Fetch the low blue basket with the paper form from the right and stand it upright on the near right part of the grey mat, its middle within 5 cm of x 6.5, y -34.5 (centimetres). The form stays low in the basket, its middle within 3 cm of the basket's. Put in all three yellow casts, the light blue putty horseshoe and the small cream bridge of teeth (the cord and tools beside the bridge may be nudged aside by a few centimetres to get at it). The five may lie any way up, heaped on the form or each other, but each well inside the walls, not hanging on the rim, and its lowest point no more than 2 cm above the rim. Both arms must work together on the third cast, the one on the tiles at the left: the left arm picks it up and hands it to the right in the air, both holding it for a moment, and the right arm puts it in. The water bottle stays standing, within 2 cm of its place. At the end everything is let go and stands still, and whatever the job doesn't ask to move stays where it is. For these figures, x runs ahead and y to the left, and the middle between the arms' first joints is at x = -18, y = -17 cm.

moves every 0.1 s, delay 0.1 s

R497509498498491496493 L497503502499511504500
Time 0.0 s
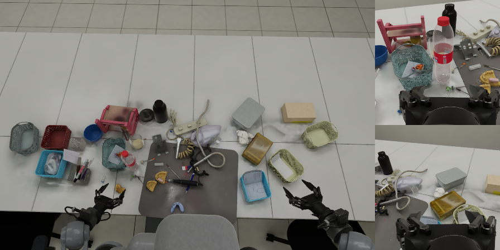C565 R612757305470558576594503535090e605722163 L420794307526559576595497469090e409748166

R494518497496483492493 L495506503498523507500
R493524497495479491488e530468520 L488509504497526509493
R491524497495478491492e531469523 L487510504496526509493e436472535
R492527495493478491488 L488509504497526509492e441471540
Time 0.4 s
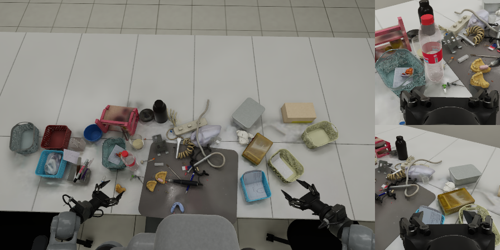C565 R609764303458565563580494559078e612715168 L419796309545565561578505437084e391741176

R492525497494478491492 L488509504497526509495
R492524498495478491488 L488510503496526509494
R491524497495478491492 L488509505497526509500
R491524497495478490488 L489509505497526509494
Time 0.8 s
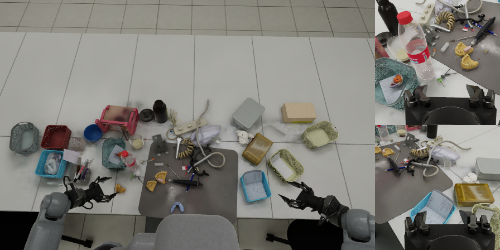C565 R607773302451574546561490579067e621709178 L416799310555572541551510415078e373732192

R491524498495478490492 L489509505497526509500
R491523498495478491488e521484537 L489508505497526509494
R491523498495478491492e519484538 L488509505497526509500
R492524496494478490488 L488509505497526509494
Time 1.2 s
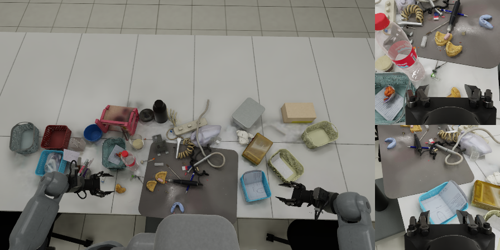C565 R604782300451583526532489594054e630705190 L413802311557580516513511401072e362720214

R491523496494478491491 L489508504497526509500
R490522498495477491488 L489508504497526509494
R490523498495477491492 L489508503496526509500
R490521499496479492490 L489509503496526509494
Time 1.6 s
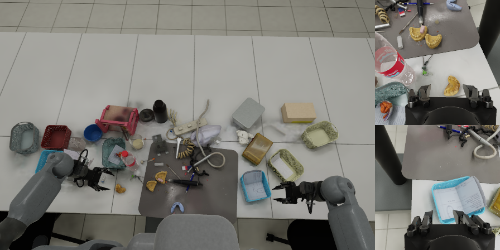C565 R601793298460592503497496600039e636703206 L409805313547588490468506405064e359703240

R491519499496481493493e507497534 L489509504497526509500
R494511498497489496495e504497521 L493506502498515506500
R496505499498496499500 L497502501499504502500
L498501499
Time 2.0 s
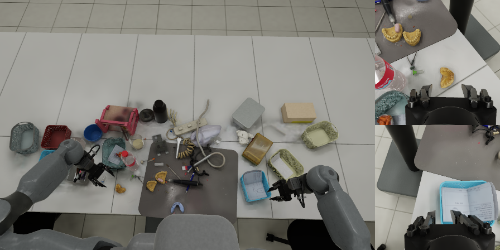C565 R599797298466594493480500598032e638703215 L407807314536591478447500415061e362695255

hold
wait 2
R497511499 L504511497
R493521498 L509521495
R489530495 L513529491499499500495
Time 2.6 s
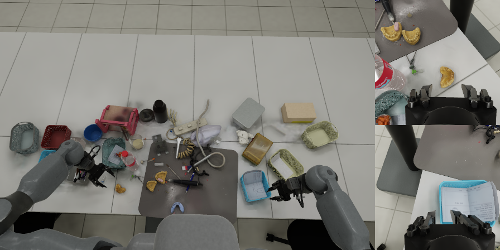C565 R598800298466594494480500598032e638703216 L408810314536591478447500415061e362695256

R487534494 L514532490499499500495
R488531494 L512530489
R489527494 L511526491
R492520497 L508519495
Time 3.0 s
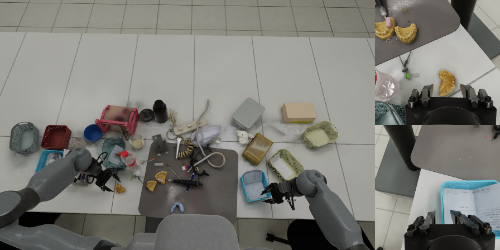C565 R594813297466594493480500598032e639703220 L413823310536591478448500414056e364696262

R494515497 L506513496
R497508499500500500468 L502507499500499500460
R499503499500500500468 L501502500500499500460
R500500500500500499478 L500500501501500500460
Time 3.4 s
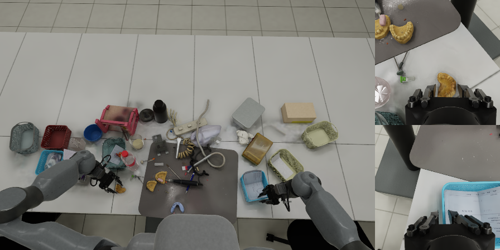C565 R592817296466594493480500598004e639703222 L414826309536590478448499414037e365697265

L500500501501500500464
L500500501500500500464
L500500501500500500464
hold
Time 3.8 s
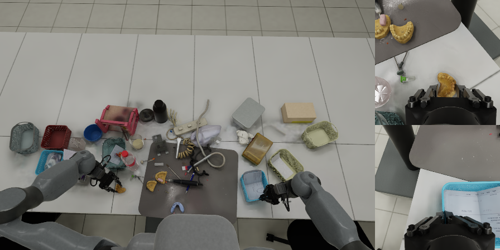C565 R592816296466594493480500598004e639703222 L414826309536590478448500414037e364697263

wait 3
R498493498 L503485499500499500490
R495486496 L505471498499497500490
R489480495 L516461499495487497490
R485478495 L523458499491478495490
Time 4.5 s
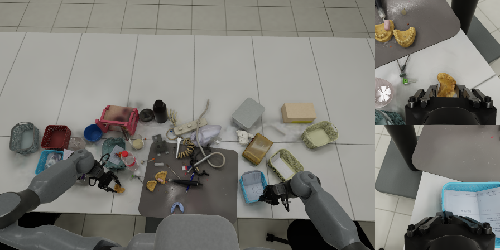C565 R590814294467594492479501598004e639703221 L416819308538590477453497412037e363697260

R477483492 L531462500490476495490
R471488489 L537468501490476495490
R464493487501498501497 L543474500490476495490
R461496487501497501497 L545479500490476495490
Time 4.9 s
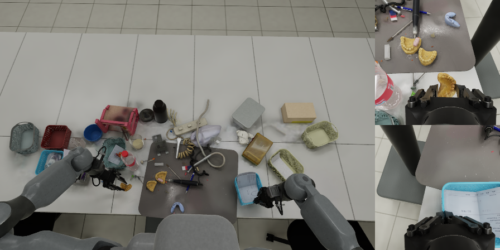C565 R579808290467594492479501598004e639702218 L431804308553583481492483402037e361697253

R460498485501496500497 L547482501490476494490
R459499484500496501497 L547484501489476494490
R459499484500496501497 L547487500489476495490
R460499484500496501497 L547488502489476495490
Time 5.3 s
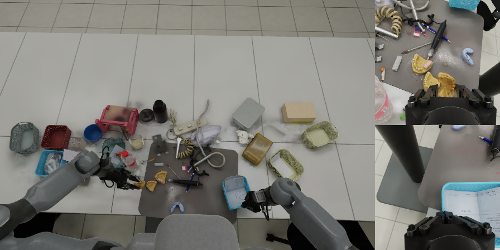C565 R564807285467594492476500597004e639703222 L450798310564576491526468409037e361698252

R462500485500495501497 L548490503489477495490
R466502486500496500497 L548493504489477495490
R473507489500497500497 L548496505489477495490
R477512490500497501497 L548498506489477495490
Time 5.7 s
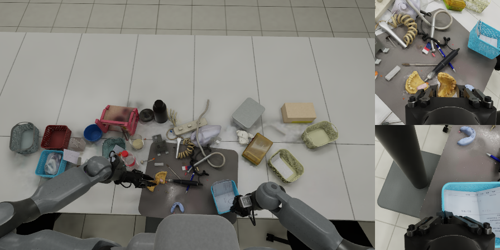C565 R552808281468594491472500596004e639705227 L467795313570572503551454427037e362699256

R487515494 L548499507489477495490e511494533
R493515495 L548499507489477495490e514495537
R498513498 L546501507489477495490
R499510499 L546500507489478495490
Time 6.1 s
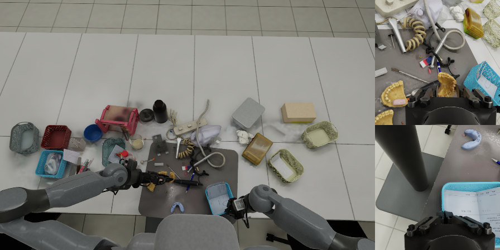C565 R548813279467594490470500595004e639707233 L486794318571568518568440458037e366698268

R499505500500500500517 L538500504491483496490
R500503500500500500517 L532499503493487496490
R500502500500500500514 L517500501496493498490
L507499498
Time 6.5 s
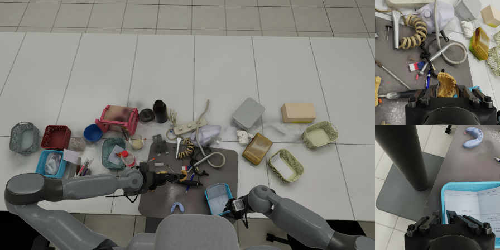C565 R548815279467594490470500595019e639707234 L500794320569567527572433483037e373700280

hold
hold
hold
R504486502
R508472504
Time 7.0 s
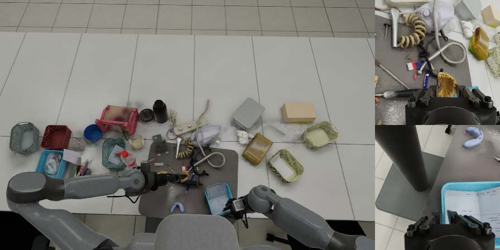C565 R548814278467594488470501595019e639707233 L500794320569567527572433484037e373700281

R501459518501506502510
R491454528501512505510
R474462538502514507520
R462473542502514507515
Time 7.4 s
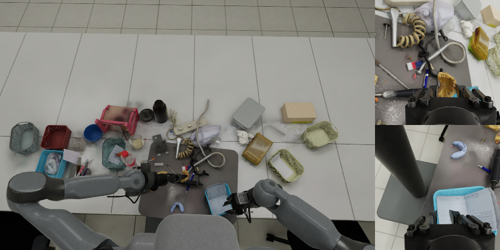C565 R544799286460591493484500599032e639707233 L500794320569567527572433484037e373700281

R454479541501513508523
R451480540501512508516
R452481540501512507523
R451480539501512507515
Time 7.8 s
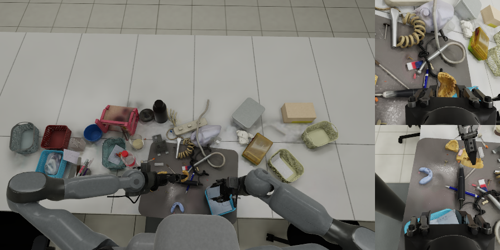C565 R526791303450587503505499600058e637708248 L500794320569567527572433484037e373700281

R454481535500511507520
R462483533501510505513
R471487528502507504514
R477491518501505503508
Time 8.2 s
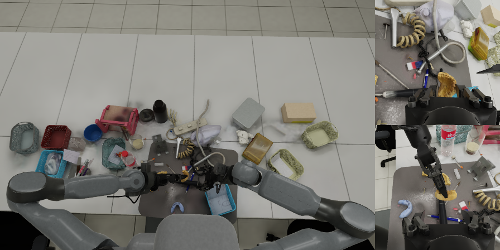C565 R511785315444582511519500598077e633705262 L500794320569567527572433484037e373700281

R487494510500503502505e493492514
R495498502e496492507
hold
hold
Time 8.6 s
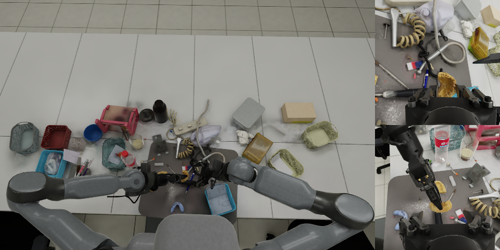C565 R507784319442581513523500597083e631703268 L500794320569567527572433484037e373700281

hold
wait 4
R492510500500500500496
R484521501
R480530497498499499495
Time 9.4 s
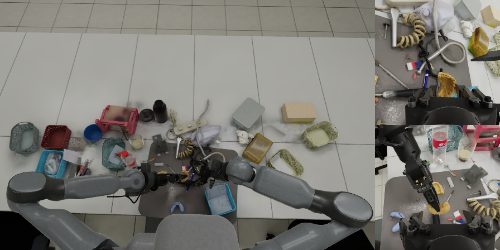C565 R505785320442580515523499597082e630703270 L500794320569567527572433484037e373700281

R480531497e479495533
R484524498e481489528
R490518499
R495508501500499499460
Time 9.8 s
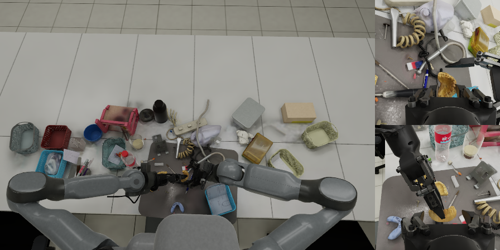C565 R498796321443581513523500597078e623702281 L500794320569567527572433484037e373700281

R498504498500500500460
R500502498500500500460
R501502499500500500460e499496501
R501501499500500500460
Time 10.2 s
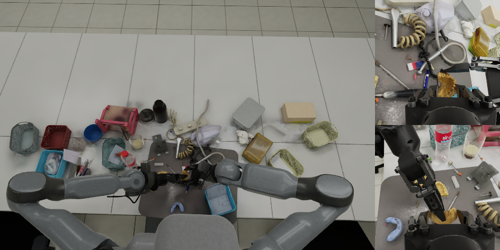C565 R497797320442581513523500597058e622702283 L500794320568568528573433484037e373700281

R501501500500500499460
hold
hold
hold
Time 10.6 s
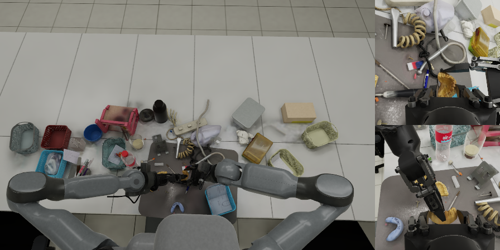C565 R497797320443581513522500597058e622701283 L500794320568567528572433484037e373700281

hold
L500500500500500500524
L500500500500500500524
L500500500500500500521
L498502500500500501507
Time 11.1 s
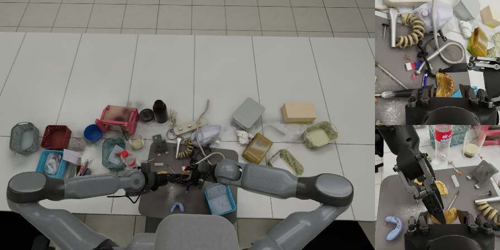C565 R497797320443581513523500597058e622701283 L501794320569567527572433483058e373700281

L498502500
L498502500
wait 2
L489491496
L479481492
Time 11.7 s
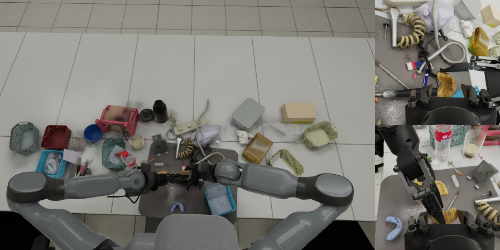C565 R497797320443581513523500597058e622700282 L499793319568568527573433483060e371700276

R512500493500498500490 L468476490502500500500
R525500487500496499490e513483480 L463476488503502501500
R541500483500493498490e520479467 L458481488507507503500
R549499482501490497490 L456485490512511505500
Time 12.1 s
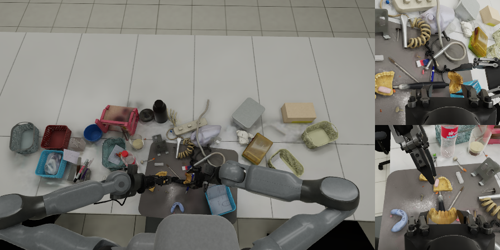C565 R503797316443582509516500599058e625698277 L486786315568568527573436478060e363700258

R555499481501489496490 L453492491513511506500
R557498478500488496490 L453494492513511506500
R558497478501488497490 L452497492513511506500
R557497479501489497490 L451497495514511506500
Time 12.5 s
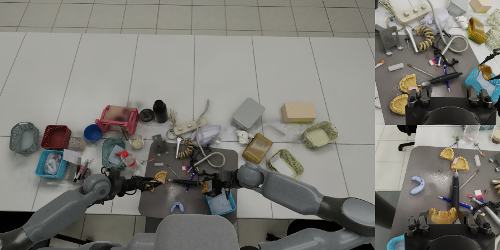C565 R527797303448585497493500600058e634697256 L464783310567569527571451449060e359708227

R555504478501489497490 L451498495513511506500
R553510479501489498490 L449500493512511507500
R535528485500491498490 L449501493513511508500
R518542492500492498490 L449500493513511507500
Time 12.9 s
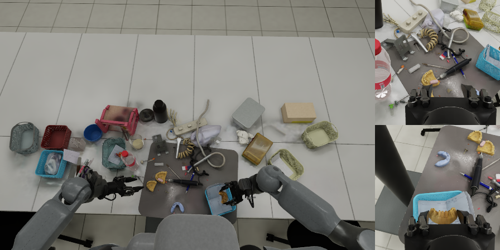C565 R546802295452587490475498597058e639702241 L444782307565570529564471429060e362712208

R507545491499494497490 L451499492513511506500
R502541492498498498490 L450500493513511507500
R499529493 L456501494511510506500e508494481
R500521494 L461501495509508505500e506495486
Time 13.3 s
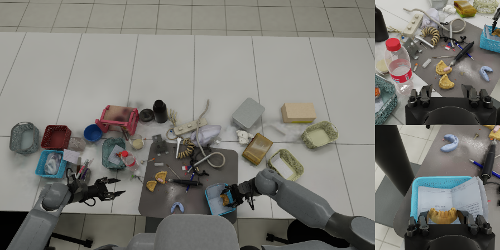C565 R547816294455588487471499596058e638700248 L428782305564570531553489416060e366712198

R499511497499499500514 L469501495506506504500
R500506497499500500510 L476500496505504503500
R501503498500500499508 L487500498503502502500
R501502498 L495500499
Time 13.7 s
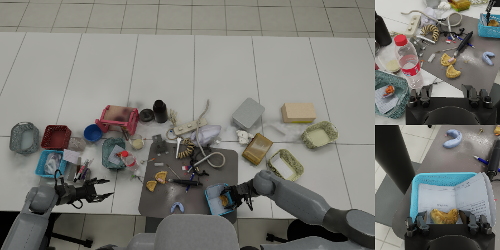C565 R547820293455588486470500595067e637699252 L417782303563571532546500411060e367711194

hold
hold
hold
R501487500
R501474500
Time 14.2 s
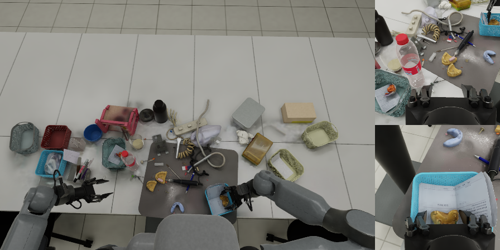C565 R548819292456589485470501595067e637700250 L416782303563571532546500411060e367711193

R495459507501503502500
R490451511501505502500
R473460519502508503500
R457472525502509503500
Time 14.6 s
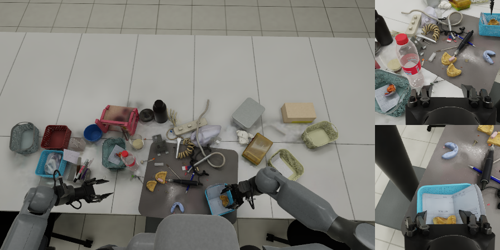C565 R544805294454588487475501597067e638700245 L416782303563571532546500411060e367711193

R451489523501508502506
R448499521501507502506
R448506517499508502508
R447508517499508502505
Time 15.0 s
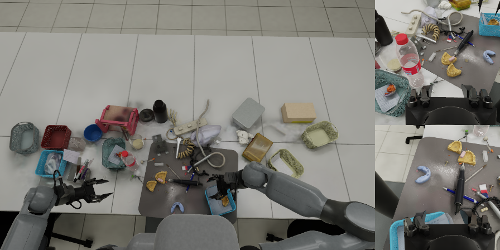C565 R522800306448585498493499600073e631695264 L416782303563571532546500411060e367711193

R447510518499507501506
R446511517499507502500
R445512518500508502505
R445514517499508502500
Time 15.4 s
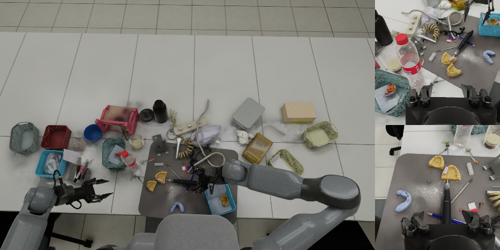C565 R502804316446584505508499600079e620696284 L416782303563571532546500411060e367711193

R449512514499506502505
R455510513500506502500e462508536
R465507510500505502500e468501527
R473506507500503501500
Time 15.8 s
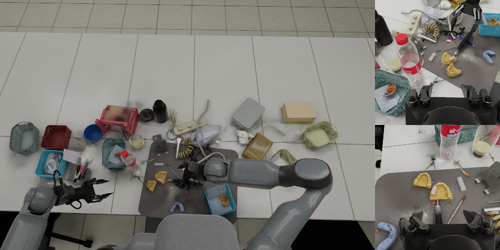C565 R487808322444582510517500598083e609701297 L416782303563571532546500411060e367711193

R485504504
R493501500
hold
hold
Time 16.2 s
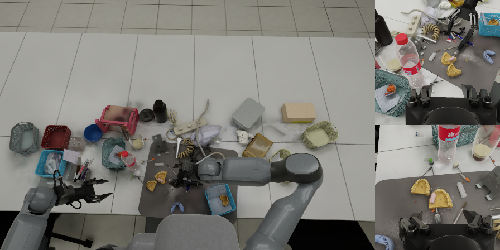C565 R482809323444582511519500598084e603702301 L416782303563571532546500411060e367711193

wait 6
R494509500
R488518501
R482527500
R480531500499498500500e471513517
R481528499e472511515
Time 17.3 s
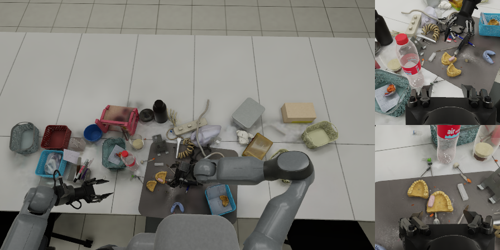C565 R475817325443581511519500598084e597707305 L416782303563571532546500411060e367711193

R486526499
R489519499
R493515499
R496507500501500499460
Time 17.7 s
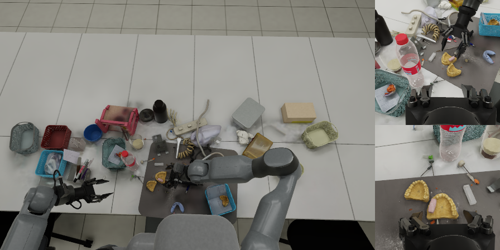C565 R470824325443582510518501598084e590710309 L416782303563571532546500411060e367711193

R499503500501500499460
R501501498500500500460
R501501499499500500460
R502501499500500500460
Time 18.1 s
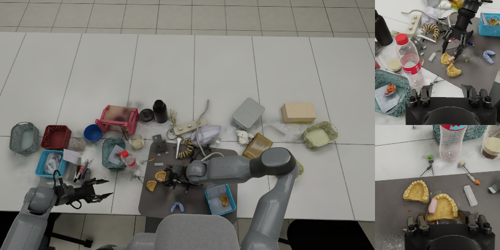C565 R469825325443582511519500598064e589711310 L416782303563571532546500411060e367711193

R502501499500500499460
R502501499
R502501499
hold
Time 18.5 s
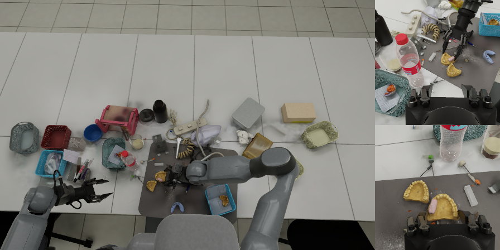C565 R470825325444582511519500598064e589711310 L416782303563571532546500411060e367711193

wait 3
R503488499
R505475498
R506458500501497502490
R508447501501495502490
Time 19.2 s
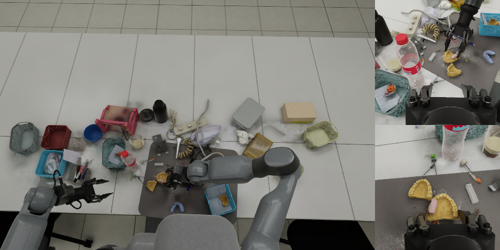C565 R472819322444583508516501599064e593705307 L416782303563571532546500411060e367711193

R524451498502494501490
R536457492502492502490e537458473
R551475486501492501490e543467465
R556486486502492501490
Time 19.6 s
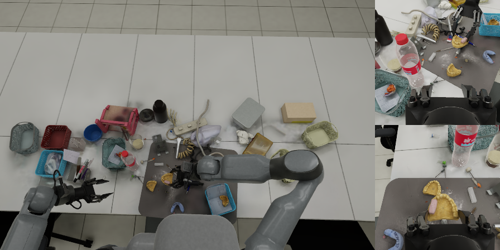C565 R486804316443582501504501600064e605693298 L416782303563571532546500411060e367711193

R557492483501493501490
R556492483500493501490
R555491484501493501490
R556491484501493501490
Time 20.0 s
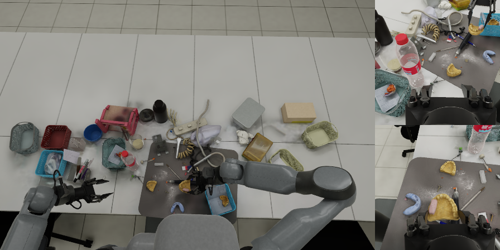C565 R508802307444583494490501600064e621688280 L416782303563571532546500411060e367711193

R555491483501493502490
R555492485501494502490e536516433
R554495484501494501490e532524431
R552497485502494502490
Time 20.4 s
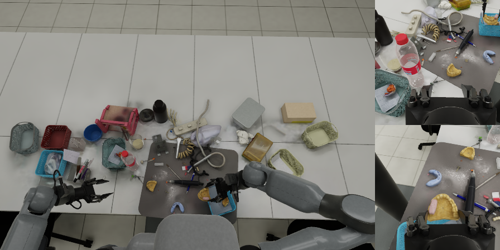C565 R531801296446583485477502597064e633691259 L416782303563571532546500411060e367711193

R538514489502495502490
R525531494501496502490
R512537495
R503536496
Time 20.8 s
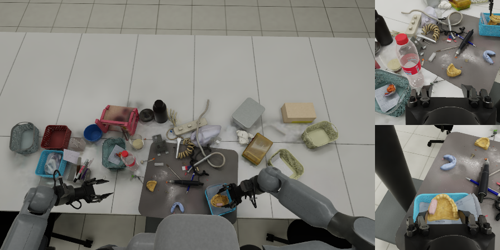C565 R543810293445582484471500596064e637697249 L416782303563571532546500411060e367711193

R498526497
R499519496
R499510499500499500514
R499504500501499500507
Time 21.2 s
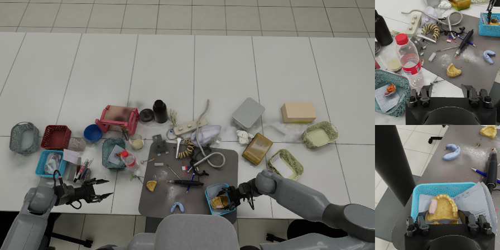C565 R542818292445582483471501596064e635696256 L416782303563571532546500411060e367711193

R499500502501499500505
R499499502
R499499502
R499499502
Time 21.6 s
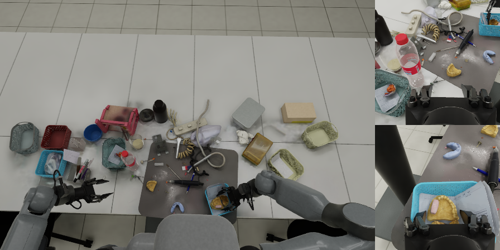C565 R542819292445582483470500595070e635696256 L416782303563571532546500411060e367711193

R499499501
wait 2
R501486501
R502472501
R498463508504495500500
R495461512506490500500
R492468519509483498495
